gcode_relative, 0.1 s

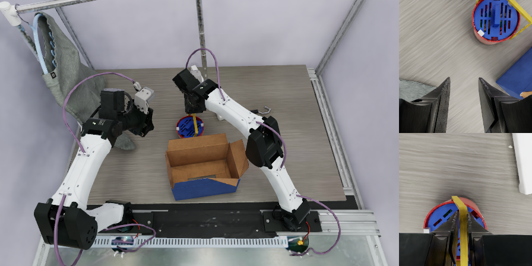R 420 54 125, 55 12 -82, 12 -99 -7, 10. L 302 211 211, 62 -45 -65, -58 -81 0, 36. Camera -175 17 950, 51 1 -86, -1 -100 -2

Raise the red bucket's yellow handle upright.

T1 G91 G1 X0.1 Y0.9 Z0.5 A-0.1 B0.0 C0.1 S0.0
T2 G91 G1 X0.0 Y0.0 Z0.0 A0.0 B0.0 C0.0 S35.8
